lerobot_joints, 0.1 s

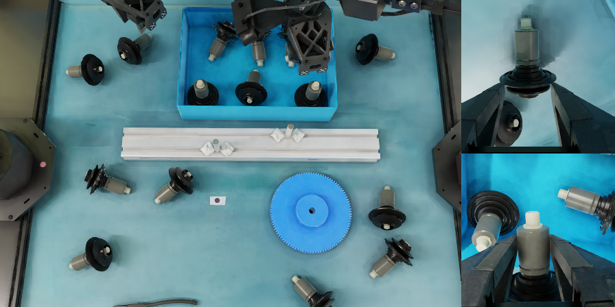R joints -28 15 4 0 72 -38, 198 -103 124, -1 -1 -100, 99 15 -1, 25. L joints 48 11 16 -1 64 -5, 281 212 98, -2 1 -100, -60 -80 0, 34. Camera -184 3 801, 27 3 -96, 1 -100 -2
{"right_j1.pos": -27.9, "right_j2.pos": 15.5, "right_j3.pos": 4.3, "right_j4.pos": 0.3, "right_j5.pos": 71.6, "right_j6.pos": -37.6, "right_grip.pos": 41, "left_j1.pos": 48.1, "left_j2.pos": 11.3, "left_j3.pos": 15.6, "left_j4.pos": -0.6, "left_j5.pos": 64.4, "left_j6.pos": -5.0, "left_grip.pos": 55}

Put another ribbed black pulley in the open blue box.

{"right_j1.pos": -30.6, "right_j2.pos": 15.4, "right_j3.pos": 6.5, "right_j4.pos": 0.4, "right_j5.pos": 69.0, "right_j6.pos": -48.9, "right_grip.pos": 0, "left_j1.pos": 48.6, "left_j2.pos": 10.7, "left_j3.pos": 15.8, "left_j4.pos": -0.7, "left_j5.pos": 64.1, "left_j6.pos": -4.4, "left_grip.pos": 55}
